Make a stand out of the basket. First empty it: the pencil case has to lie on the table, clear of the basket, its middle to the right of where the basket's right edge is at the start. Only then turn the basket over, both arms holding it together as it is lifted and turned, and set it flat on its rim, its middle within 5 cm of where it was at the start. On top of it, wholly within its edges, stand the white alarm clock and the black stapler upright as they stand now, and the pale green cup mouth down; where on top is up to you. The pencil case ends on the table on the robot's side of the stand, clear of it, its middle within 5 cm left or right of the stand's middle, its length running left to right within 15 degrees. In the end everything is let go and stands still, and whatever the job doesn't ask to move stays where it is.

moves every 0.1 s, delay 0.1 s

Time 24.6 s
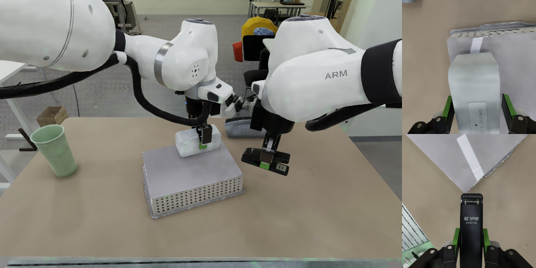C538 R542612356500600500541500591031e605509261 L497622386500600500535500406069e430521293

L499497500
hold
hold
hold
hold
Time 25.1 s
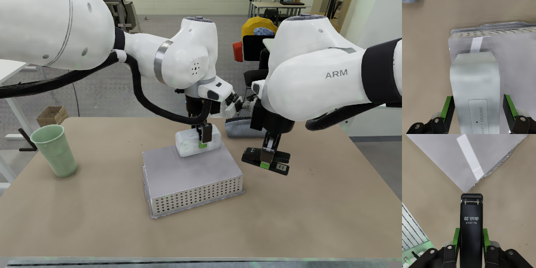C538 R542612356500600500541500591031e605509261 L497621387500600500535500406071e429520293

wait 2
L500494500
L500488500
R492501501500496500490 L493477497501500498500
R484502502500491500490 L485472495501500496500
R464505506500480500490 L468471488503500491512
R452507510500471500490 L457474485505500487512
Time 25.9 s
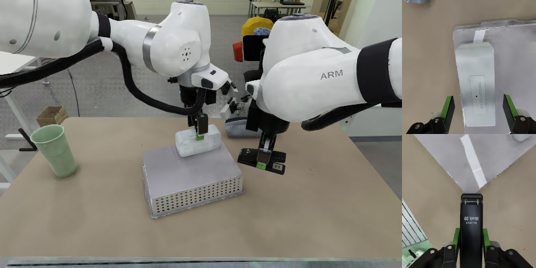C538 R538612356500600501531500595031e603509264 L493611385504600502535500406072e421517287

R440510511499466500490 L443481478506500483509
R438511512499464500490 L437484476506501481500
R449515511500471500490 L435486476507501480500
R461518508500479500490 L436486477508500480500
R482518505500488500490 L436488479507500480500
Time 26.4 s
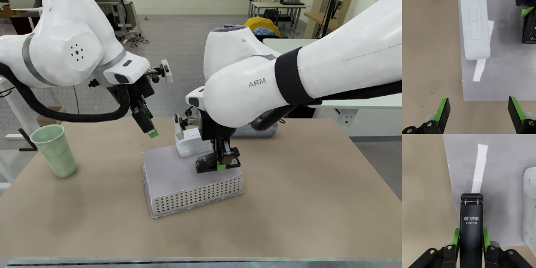C538 R510619360500600500474500596031e591511281 L462600375535593513535500406082e386512264

R491516503500495501490 L435490482507500480500
R499511502 L433493487507500479500
R499507501 L433495490508500479500
R499503501500500500517 L431498492508501479500e465539459
R499502501500500500517 L431498493507501480500e473538465
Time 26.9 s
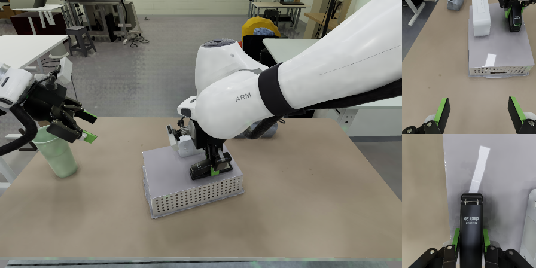C538 R507624360500600500466500594031e588512286 L427596367567570525535500407082e356529237

R499501501500500500517 L430498493507501480500
R499501500500500500511 L431497494508501480500
R499496500 L430498494508501480500
R500491500 L430498494507501480500
R509480504499501500500 L438507498506501483500
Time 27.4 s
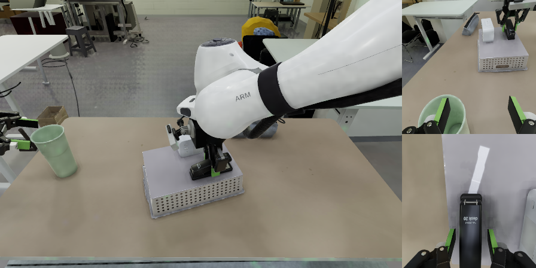C538 R506623361500600501466499594048e588512285 L391595362587536533535500407082e344548224

R517473507 L446515504505501485500
R533472517499503501534 L466533513503501491500
R542476523500505501534 L476545518502501495500
R550485535499506500532 L492556522
R549491541499506500524 L498559524
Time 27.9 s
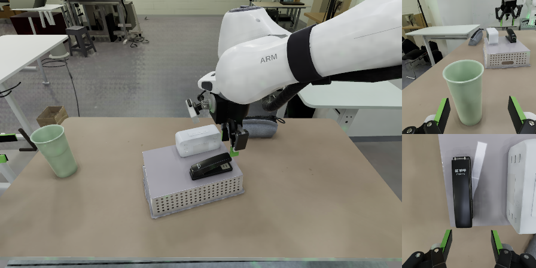C538 R521610370500600501473499596063e593510282 L371611366593516534534499406082e332563231

R542497551499507500515 L504550521
R538499557500507500506 L506539517
R531503561499507500500 L505521509
R528505562499507500500 L504511505e497510502
R519511564499506500500 L500502502e499506497
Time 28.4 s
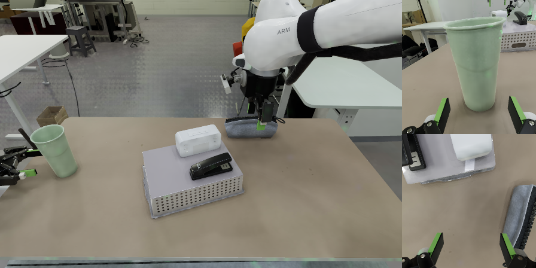C538 R543609398500600500487500599082e593514293 L375632374593516534534500406082e324573243

R511516564500505500500 L498500501
R502519555500504500500 L497499500
R499519545499504500500 L497499500
R498512527 L498499500
R499508516
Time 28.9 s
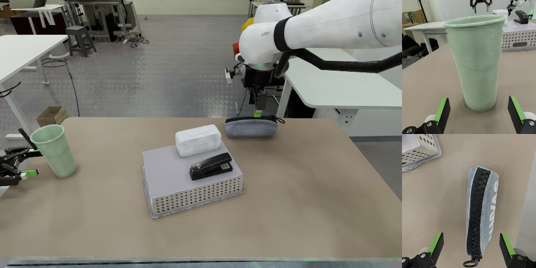C538 R546617426501600500496500600082e588525315 L375633375593516534535500406082e324574243

R500503505
hold
hold
R500502500
R499502500
hold
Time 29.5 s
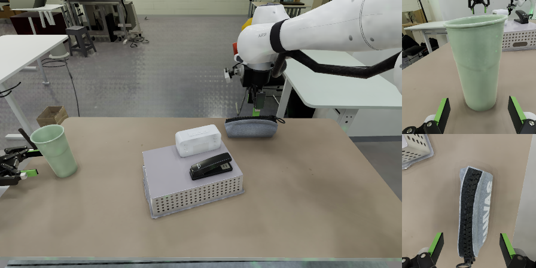C538 R546618428501600500496500600082e587528318 L375633375593516534535500406082e324574243

hold
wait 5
R501506500 L506499501
R502513499 L512499502
R502525499 L524499506
R501531499 L530500510
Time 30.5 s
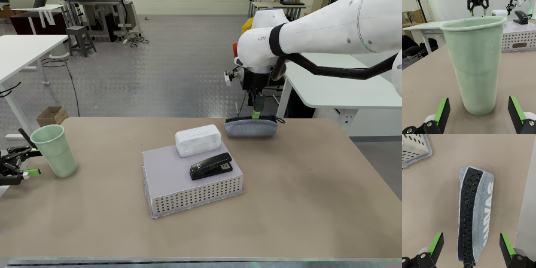C538 R547622428500600499496501600082e587529319 L378632375593516534534500406082e324574243

R500530499 L530499511
R500525499 L524500511
R500514500 L514499506
R500508500 L508500504
R500503500501500500460 L503499502501499499460
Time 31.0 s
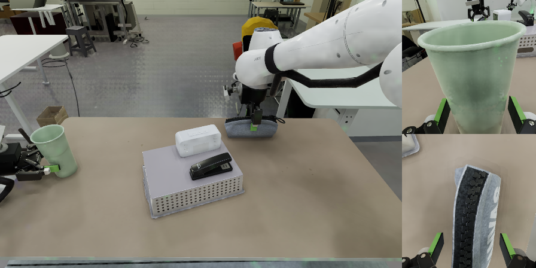C538 R547635428500600500496500600082e586531322 L390632379593516534534500406082e322575247

R501501499500500500460 L501500501501499499460
R501500499500500500460 L501500501500499499460
R501499499500500500460 L501500500500500500460
R500499499500500500460 L501500500500500500460
R500500498500500500460 L501500500500500500460
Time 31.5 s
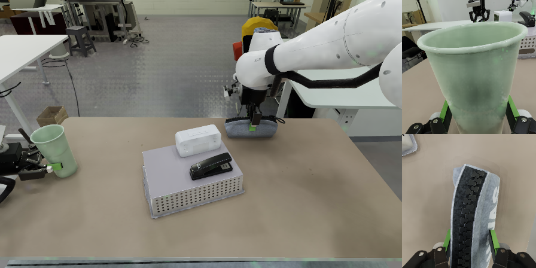C538 R547635428500600500496500600050e586531322 L390632380593516534535500406072e322575247

R500501499500500500460
R500501499500500500460
R500501499500500500460
hold
R501495497 L500495500
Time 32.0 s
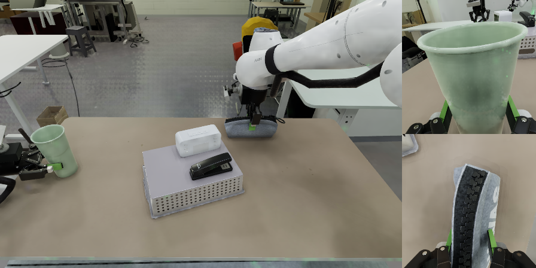C538 R547635428500600500496500600046e586530321 L390632380593516534535500406072e322575247

R501490496 L500490500
R503476486 L508479498493499497490
R505465478 L515472496486498494490
R508455462 L529467493476497489490
R510453454 L536467492467495485490
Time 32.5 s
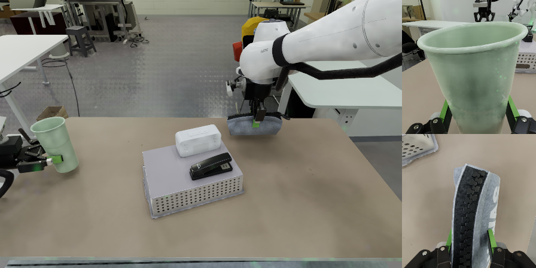C538 R549625421500600500496500600046e589524313 L395623379593514534536482408072e324570246

R511453448 L545469490462495482490
R512453447 L548470490458495481490
R506459446 L549471490457496481490
R501464446500499500490 L548472491457497481490
R489476443 L548476491458498481490
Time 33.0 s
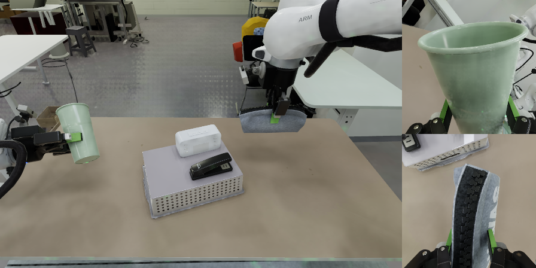C538 R553602394500600500495500600046e598511286 L420608374594505534522414453072e328557248

R482483441 L548480491458499481490
R473493439 L549485492457500481490
R470497438 L549488492457501481490e497500524
R468498439501499500490 L549489492457501481490e495504530
R468497439 L549488493457502481490
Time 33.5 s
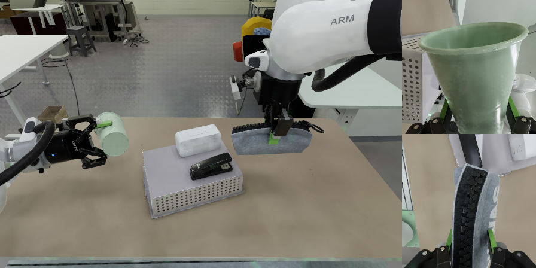C538 R542597361500600499494501600046e605509263 L446600369594497533485407533072e330552257

R466501442 L549487492458503481490
R465506446 L549488493458504480490
R459517457500500501490 L547489494459504481490
R454524465 L545492495461504482490
R450534474 L535499497470504486490
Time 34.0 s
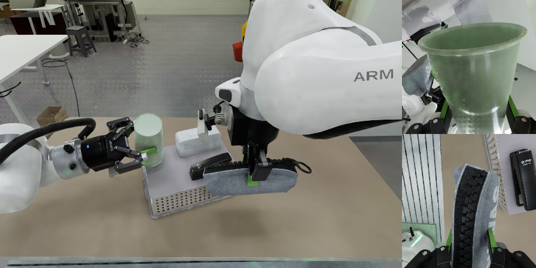C538 R523602332500600500493500600046e607510253 L471595364594488532466469589072e328557278

R447539479500499500490 L526506498478503490490
R447540482 L511511501488501494490
R449539483 L504511501496500497490
R461534488 L499508502
R471532492 L500503502
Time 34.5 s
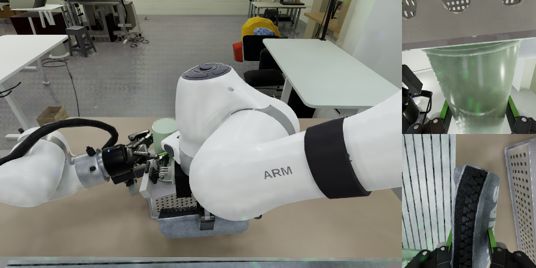C538 R499624319501600499492501600046e594509267 L481600362593486532467500594072e330561291

R484523499 L500499502501500499514
R490517500 L500498502501500499511
R496507502 L500498502500500498511
R497503502 L500498501500500499505
R497499501501500501518 L496498499
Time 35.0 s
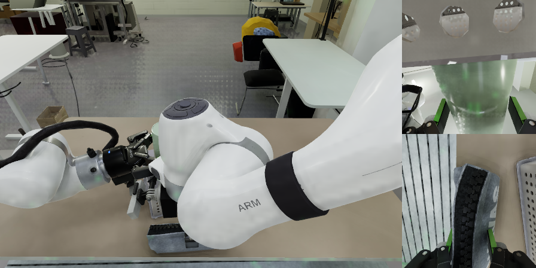C538 R493635318501600499492501600046e587511276 L481601362593485532467500595083e330562291

R497498501501500501518 L491499498
R498498501501500501518 L480498494
R498497502501500500512 L472497490
R498491502 L466492488
R498492501 L480493492
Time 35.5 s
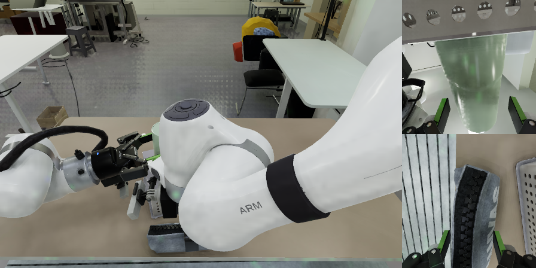C538 R493634318500600500492500600064e587511275 L472600360593485533467500594083e327562283

R500495500 L495496496
L506499499
L504500502
L498500502
hold
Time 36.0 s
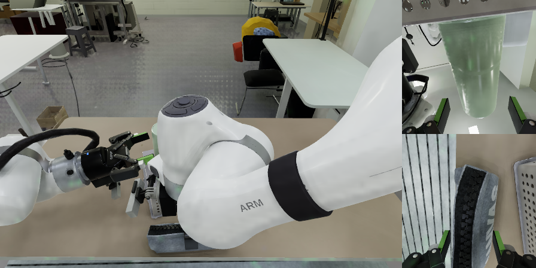C538 R493633318500600500492500600063e588510275 L470599359593485532468500595083e325562275

hold
hold
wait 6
R500495500 L497497502
R500490499 L493494503
R509481500 L485487506
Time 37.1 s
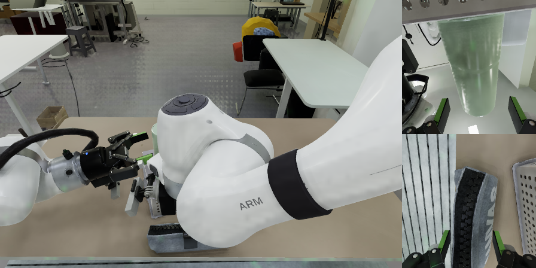C538 R493632318500600500492500600063e589510273 L469598359593484532467500595083e325562274

R517476500 L479483508
R536473502 L476480508
R550473502 L478481507
R565477504 L485487504
R570480504 L490492503
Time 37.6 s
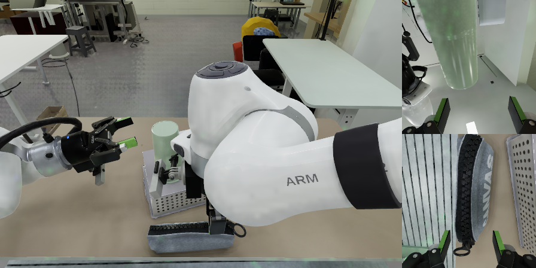C538 R509619320500600500492500600063e601510259 L458589364593484533467500594083e326558262

R572484504 L497497501
R572483503
R564483503
R558485504
R539491504 Le504492499
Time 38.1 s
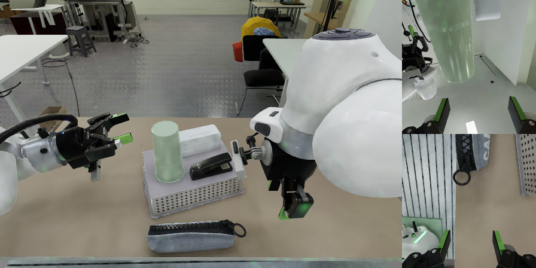C538 R543609322499600500492500600063e622517236 L457588364593484532467500594083e327557260

R527495502 Le504492499
R511499501
R506500501
R502500501
R502501501
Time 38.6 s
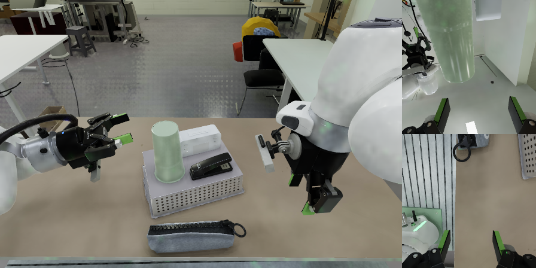C538 R552607323499600500491500600063e627521231 L457588364593484532467500595083e328555259

R502501501
R502501501
hold
hold
hold
hold
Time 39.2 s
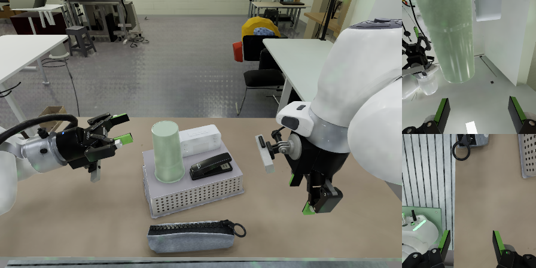C538 R553607323500600500492500600063e627521230 L457588364593484532467500595083e328555259

hold
hold
hold
hold
hold
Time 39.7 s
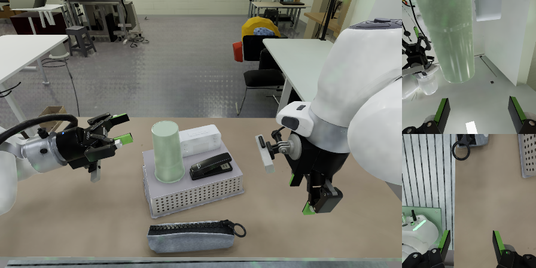C538 R553607323500600500492500600063e627521230 L457588364593484532467500595083e328555259

hold
hold
hold
hold
hold
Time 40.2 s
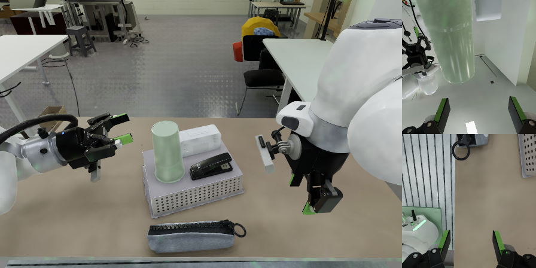C538 R553607323500600500492500600063e627521230 L457588364593484532467500595083e328555259

done
